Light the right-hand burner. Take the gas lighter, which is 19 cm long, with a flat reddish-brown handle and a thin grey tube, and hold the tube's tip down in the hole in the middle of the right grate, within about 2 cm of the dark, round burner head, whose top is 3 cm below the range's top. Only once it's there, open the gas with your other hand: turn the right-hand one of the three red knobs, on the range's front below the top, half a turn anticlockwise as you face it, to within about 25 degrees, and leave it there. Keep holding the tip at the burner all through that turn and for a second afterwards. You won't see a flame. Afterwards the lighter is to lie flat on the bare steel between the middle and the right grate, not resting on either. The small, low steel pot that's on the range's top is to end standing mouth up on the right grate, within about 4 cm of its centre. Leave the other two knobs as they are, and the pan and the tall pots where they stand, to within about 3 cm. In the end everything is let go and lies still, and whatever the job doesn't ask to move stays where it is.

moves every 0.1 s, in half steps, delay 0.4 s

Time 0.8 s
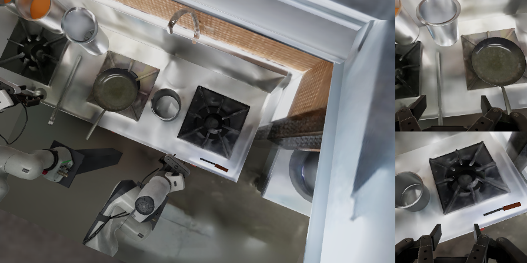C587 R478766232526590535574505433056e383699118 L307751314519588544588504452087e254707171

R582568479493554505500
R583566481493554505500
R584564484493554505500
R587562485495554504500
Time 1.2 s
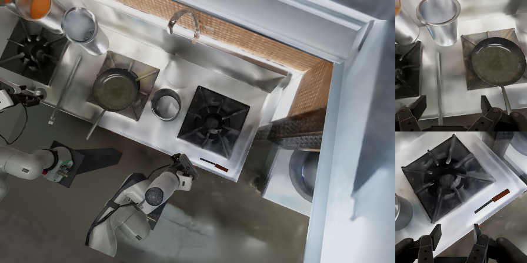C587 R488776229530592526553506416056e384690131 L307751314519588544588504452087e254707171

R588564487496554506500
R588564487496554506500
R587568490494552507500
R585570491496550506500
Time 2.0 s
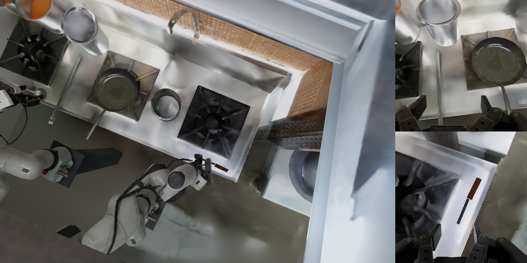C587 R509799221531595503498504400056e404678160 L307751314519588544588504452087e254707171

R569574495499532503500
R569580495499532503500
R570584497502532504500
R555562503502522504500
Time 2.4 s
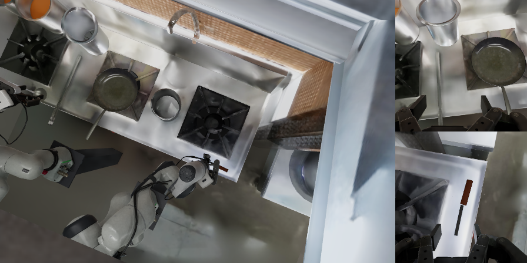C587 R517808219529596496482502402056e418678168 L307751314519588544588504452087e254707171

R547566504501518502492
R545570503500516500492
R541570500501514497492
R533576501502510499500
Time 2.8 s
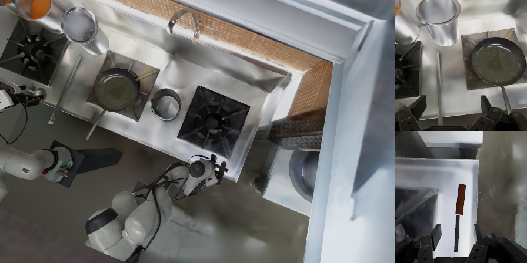C587 R524820217525596491467500406056e434680172 L307751314519588544588504452087e254707171

R528574504502506499500
R520568507
R517552510
R515542509
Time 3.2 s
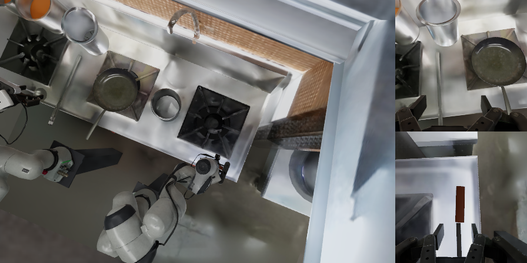C587 R528830217523597489461499408048e446684174 L307751314519588544588504452087e254707171

R515532509
R514524507
R513522505
R513520505
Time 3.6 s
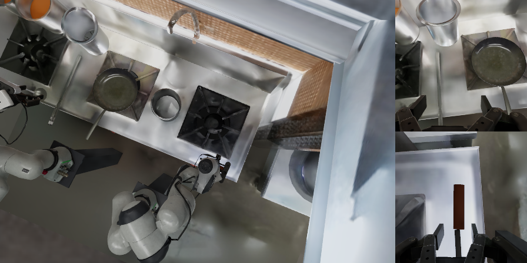C587 R529839216522597489460499408048e454688176 L307751314519588544588504452087e254707171

R513516505
R513516505
R513516505
R513514505
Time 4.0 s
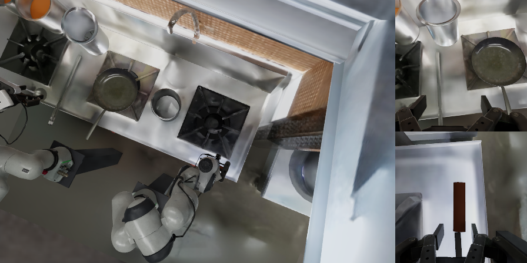C587 R529843217522597489460499409048e458690177 L307751314519588544588504452087e254707171

R511510506
R511504506
R511500506
R511498506
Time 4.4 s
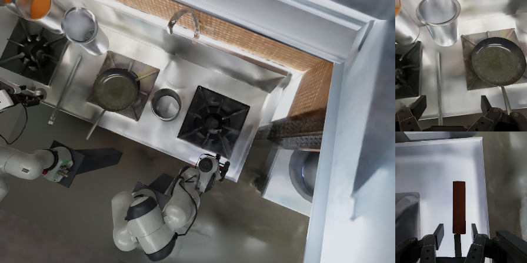C587 R529845217522597489460499409048e459691178 L307751314519588544588504452087e254707171

R510498504
R510500504
R510500502
R508500503
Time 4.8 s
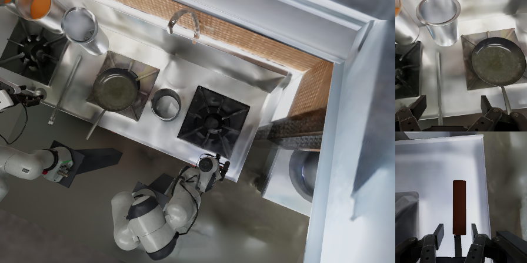C587 R529846217522597489460499409048e460692179 L307751314519588544588504452087e254707171

R508500503
R508500503
R508502503
R505502502
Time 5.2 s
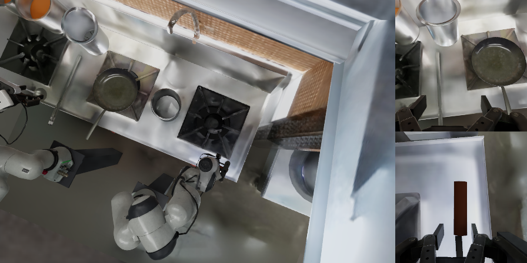C587 R530846217523597489459499409048e460692179 L307751314519588544588504452087e254707171

hold
hold
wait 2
R505502491
R508502484
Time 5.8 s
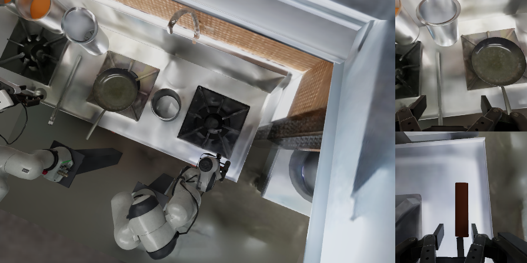C587 R530846217524597489459500409048e460692179 L307751314519588544588504452087e254707171

R506502484500500500460
R504502490500500500460
R500502496500500500460
R494498496500500500468
R500500500500500500478
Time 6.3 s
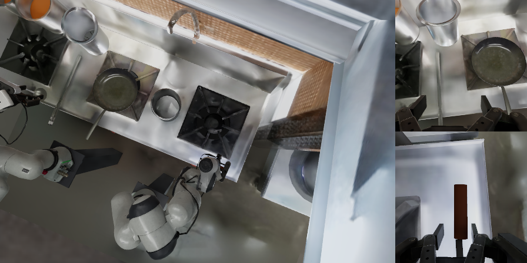C587 R531846216524596489459500409048e460692179 L307751314519588544588504452087e254707171

R500500500500500500478
R500500500500500500478
hold
R500494500 L511502500497498499472
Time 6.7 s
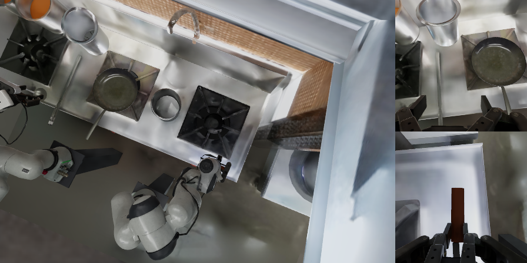C587 R532846216525596489459500409022e460692179 L307751314519588544588504452087e254707171

R498488501 L519502499494496500472
R495466504500496500490 L544506497487492499473
R492442508500492500490 L569508495480490498488
R481410517497482499490 L604510495468484496500
R470384521497472499490 L628510496460482497500
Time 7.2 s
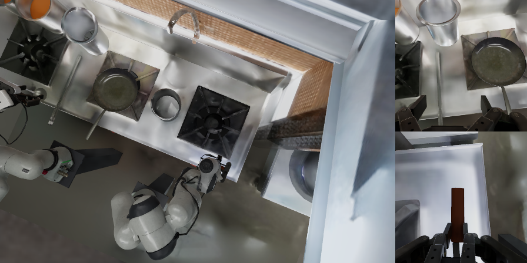C587 R532846216525596489459500409022e460692179 L307751314519588544588504453072e254706172

R449372523492458497490 L653512499451478497500
R431368522490446498490 L670514503446476496500
R417380524490434496490 L682516504442474496500
R409392527487424495490 L684518505440472497500
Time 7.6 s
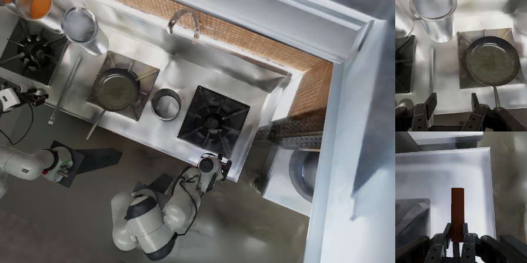C587 R533839221526596492465502406022e455689178 L317753312520591536591497458059e257700178

R408406528486418493490 L685518503440472497500
R408414534488416492490 L685516503442472496500
R409420542489414494490 L685516501444474495500
R409426547490414491490 L684516499444474495500
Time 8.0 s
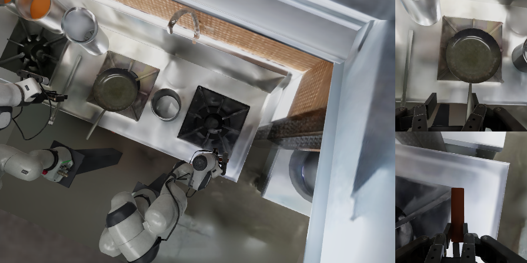C587 R526822230531595499496500400022e441683175 L341756310520597515595485472059e266686197

R410434549490412491490 L683516497446476496500
R413442545492412490490 L683518497448476496500
R415454544492412492490 L683520497453478496500
R415462546492414492490 L683522497455480495500
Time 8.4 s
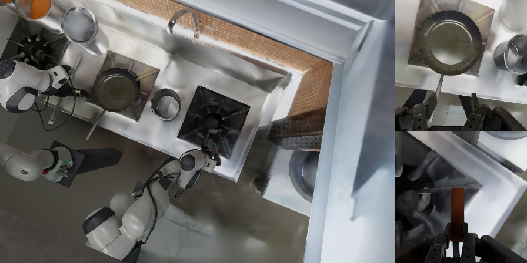C587 R515812239533594508539494408022e427679172 L367760309523597492597477491059e279678220

R416468548492414492490 L682524495457482496500
R416470553492414492490 L682526495460482497500
R416470553492412492490 L682526495460482497500
R417470554492412492490 L682526495460482497500
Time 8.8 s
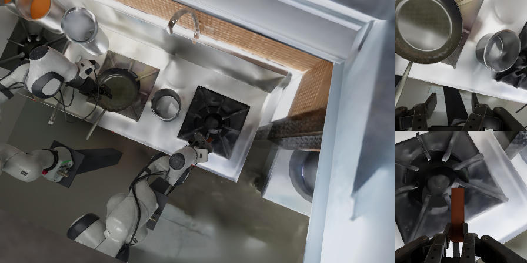C587 R503805250531593518575488435022e420678169 L392765308528592473596473508059e292680241

R418468554493412494490 L677526493462484496500
R420468557493414494490 L670526492464486496500
R425468555494420496490 L653524488470488495500
R427470552494428496490 L641520484472490496500
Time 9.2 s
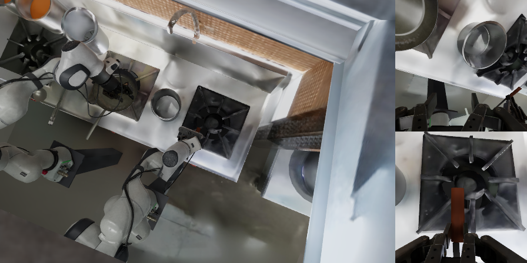C587 R493803259526593525593483468022e418677167 L414770307532587462594474520059e304686255

R438474543495442498490 L622518480480492498500
R447480535496452500490 L608514474484494498500
R462486522496468502490 L593514468488496498500
R473490513497478503490 L583514465491498499500
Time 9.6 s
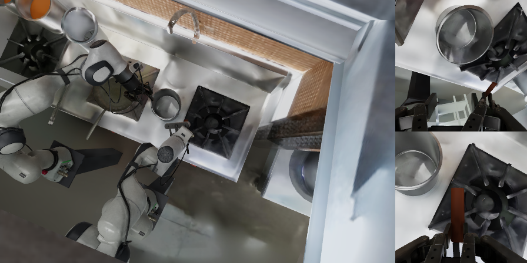C587 R481799270517593532596478515022e419677165 L439777304537579451592476532059e318699268

R483494505498486505490 L575514467495498498500
R489496500498490505490 L570514471
R493498499498492505490 L560512477
R493498499498494505490 L552510480
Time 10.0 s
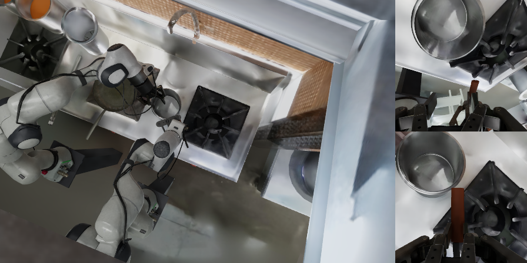C587 R475797276513593533592476532022e419677165 L452781300538576447591478534059e326708272

R491498499498494505490 L541506489
R491498499498494505490 L534502492
R491498499498494505490 L525500498
R492500497498496505490 L520496500
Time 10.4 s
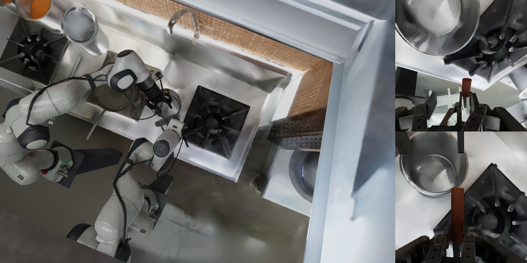C587 R475797276513593533591476534022e419677165 L459784295539575447591478534059e331712272

R493498499500496504490 L516496502
R496498500 L514496503
R496500500 L514496503
R496500500 L514496503
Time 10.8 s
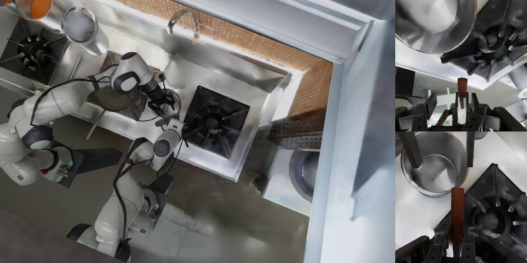C587 R474797276511594533591477535022e419677165 L461785294539575446591477534059e333714271

R496500500 L513496501
R496500500 L513496501
R496500500 L513498501
L513498501
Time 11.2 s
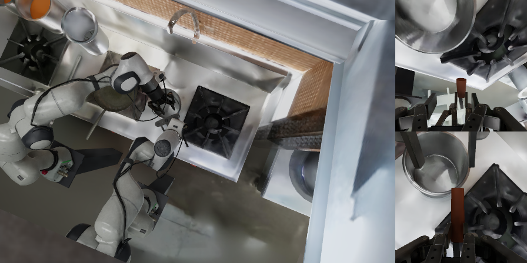C587 R474797276511594533591477535022e419677165 L462785294539575446591477534059e333714271

L513498501
L513496501
L513496501
L512498502
L509500501
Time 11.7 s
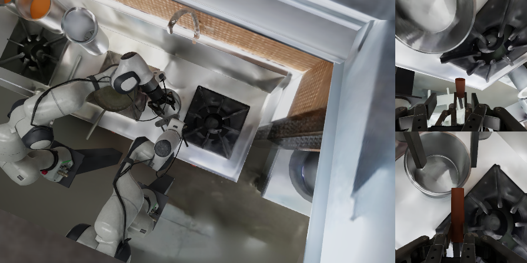C587 R474797276510594533591478536022e419677165 L462785294539575446591477534059e333714272

L509500501
L507500501
L504498500
L504498500
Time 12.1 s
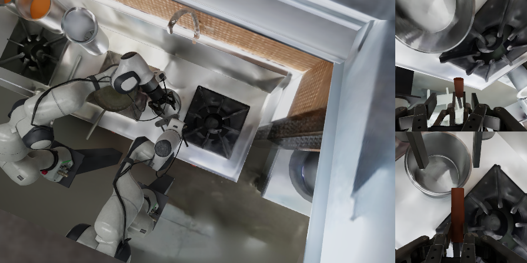C587 R474797276510594533591478536022e419677165 L462784294539575446591477535059e333715272

L504498500
hold
hold
hold
